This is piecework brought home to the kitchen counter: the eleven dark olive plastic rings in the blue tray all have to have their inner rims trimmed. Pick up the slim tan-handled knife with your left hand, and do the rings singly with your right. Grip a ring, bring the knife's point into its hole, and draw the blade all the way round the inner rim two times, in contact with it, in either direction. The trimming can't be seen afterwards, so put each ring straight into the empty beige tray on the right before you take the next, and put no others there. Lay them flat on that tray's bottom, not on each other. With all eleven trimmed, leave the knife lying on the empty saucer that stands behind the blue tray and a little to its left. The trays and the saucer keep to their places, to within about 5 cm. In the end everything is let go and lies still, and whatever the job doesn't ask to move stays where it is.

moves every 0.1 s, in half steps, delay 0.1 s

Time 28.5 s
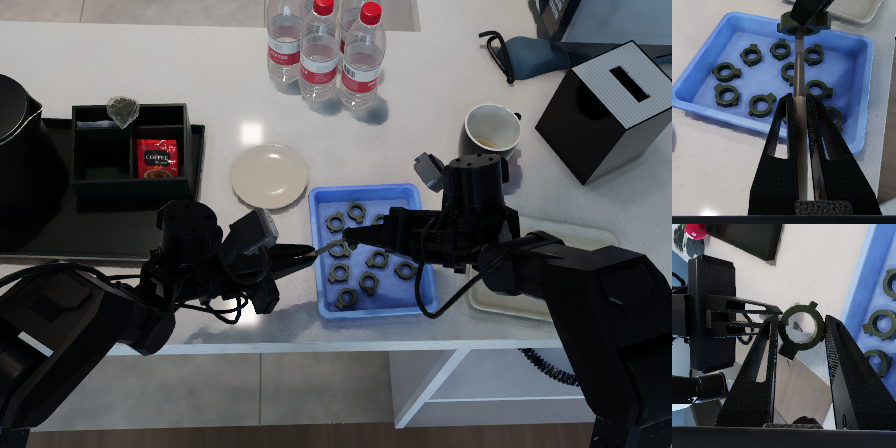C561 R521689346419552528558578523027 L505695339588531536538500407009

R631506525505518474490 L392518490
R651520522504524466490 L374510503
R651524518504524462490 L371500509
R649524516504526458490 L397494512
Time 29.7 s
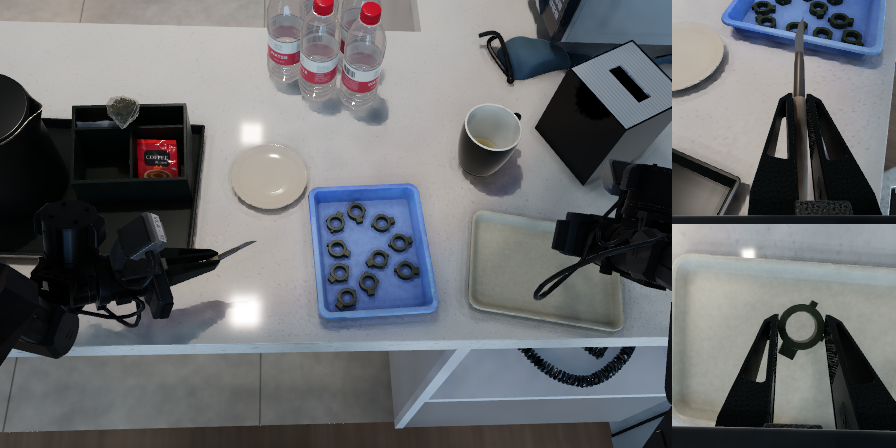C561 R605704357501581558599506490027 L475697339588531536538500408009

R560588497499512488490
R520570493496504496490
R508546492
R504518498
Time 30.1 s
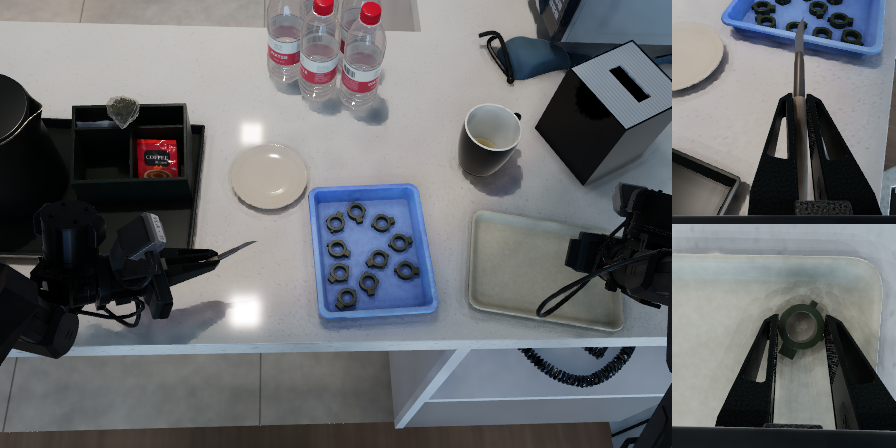C561 R612717357508582557599501486027 L475697339588531536538500408009

R504506500
R504504498
R504502498
R504502498
R504502498
R504502498
R502502498
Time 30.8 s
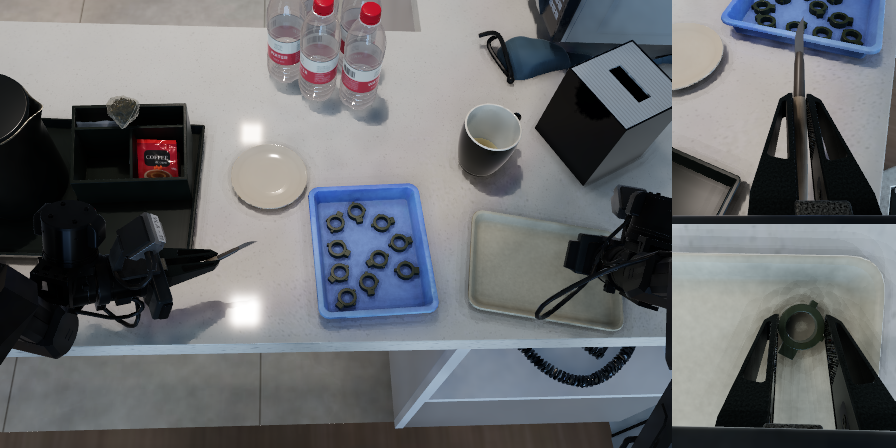C561 R613717357508581557599500485027 L475697339588531536538500408009

hold
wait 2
R500490498500500500514
R500476498500500500512
R474438495500498500510
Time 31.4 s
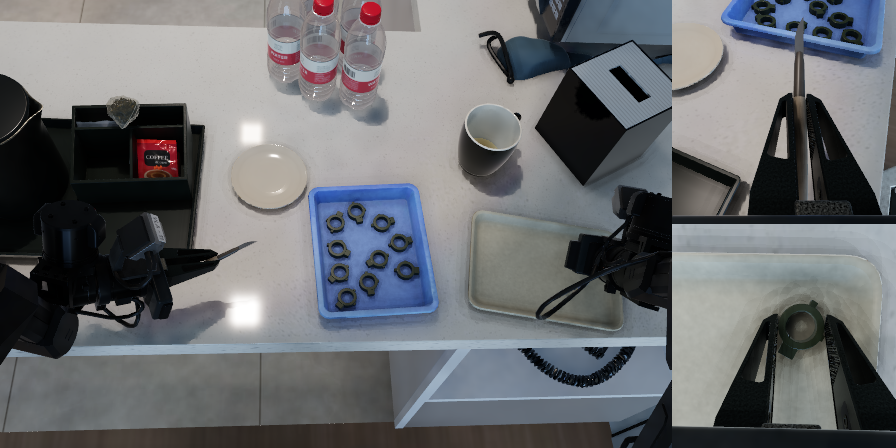C561 R613717356508583556599500485037 L475697339588531536538500408009

R450404497
R398418496508494498500
R362454491506492498500
R337492475500488502500
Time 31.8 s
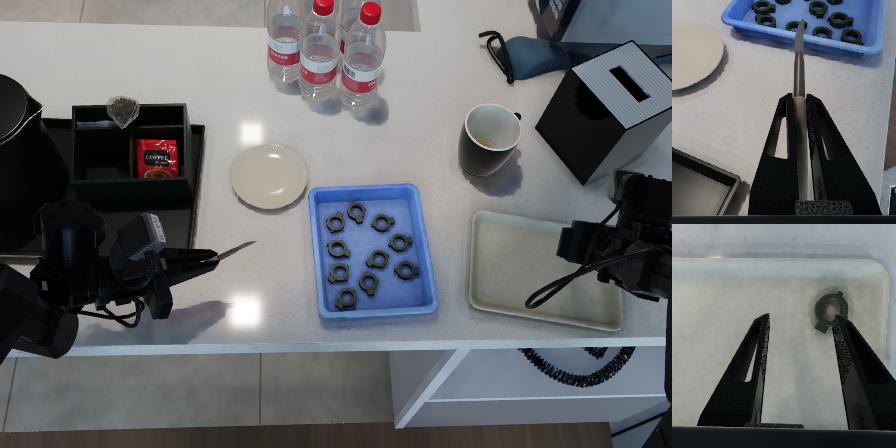C561 R598704354509581557599499485038 L475697339588531536538500408009

R339498473500488502500
R341494473502490500500
R339492475502490500500
R337494473502488502500
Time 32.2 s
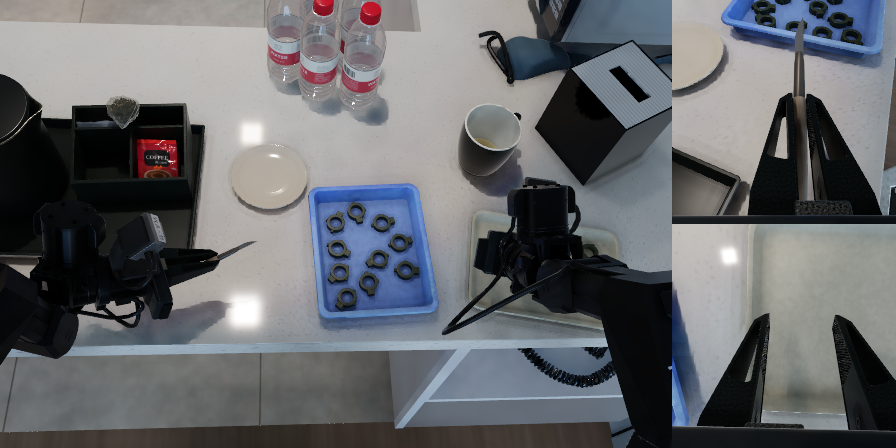C561 R569705348508582557599499488038 L475697339588531536538500408009

R339494475502488502500
R341502475500488502500
R341508475500488502500
R379520481500492500500
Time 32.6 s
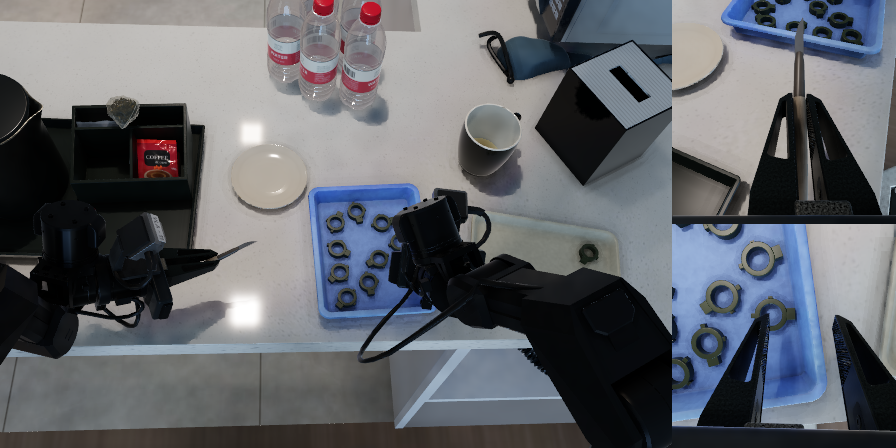C561 R540706344504582557600500493038 L475697339588531536538500408009

R413532487502492500500
R458522494
R480506497
R492492500
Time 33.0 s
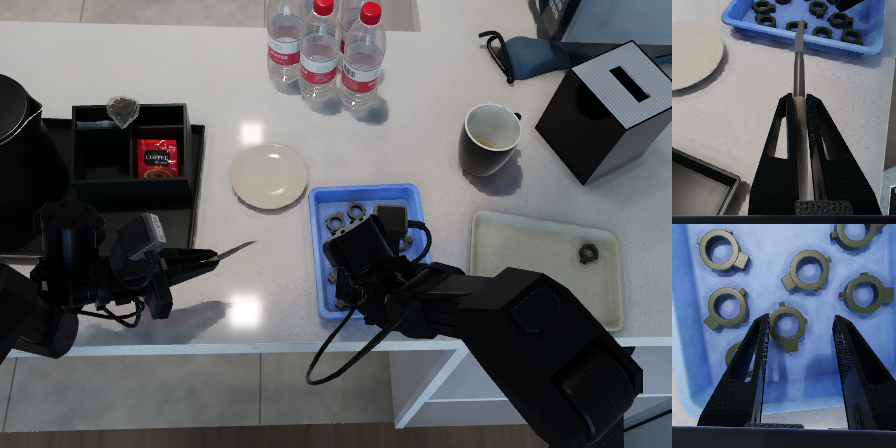C561 R530711342504582557600498496038 L475697339588531536538500408009

R494490502
R494492502
R494492502
R494494502
R496496500
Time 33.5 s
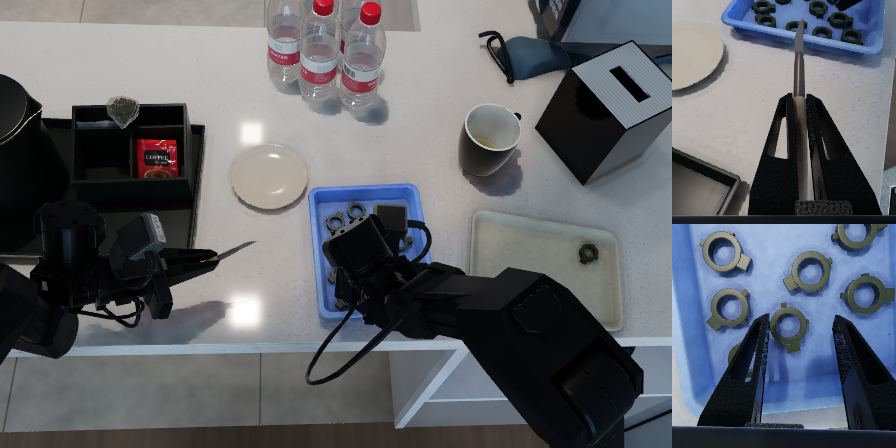C561 R529710342503582557600499496038 L475697339588531536538500408009

hold
hold
hold
R496516498
R492534496
